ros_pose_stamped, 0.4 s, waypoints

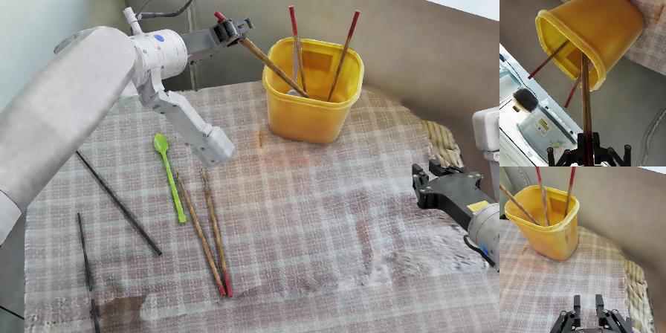R 437 -239 159, 81 15 -57, 15 -99 -4, 19. L 651 4 228, 55 -63 -55, 11 70 -70, 11. Camera 140 52 853, 44 -6 -90, -14 -99 0
right_pose: {position: {x: 0.4372, y: -0.2393, z: 0.1593}, orientation: {x: -0.885, y: -0.060, z: -0.460, w: 0.052}}
right_gripper: {position: 0.0190}
left_pose: {position: {x: 0.6514, y: 0.0036, z: 0.2280}, orientation: {x: -0.062, y: 0.877, z: -0.380, w: 0.286}}
left_gripper: {position: 0.0109}

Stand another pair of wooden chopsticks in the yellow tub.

right_pose: {position: {x: 0.4371, y: -0.2395, z: 0.1588}, orientation: {x: -0.886, y: -0.059, z: -0.457, w: 0.053}}
right_gripper: {position: 0.0198}
left_pose: {position: {x: 0.6520, y: -0.0869, z: 0.2082}, orientation: {x: 0.143, y: 0.921, z: -0.212, w: 0.295}}
left_gripper: {position: 0.0000}
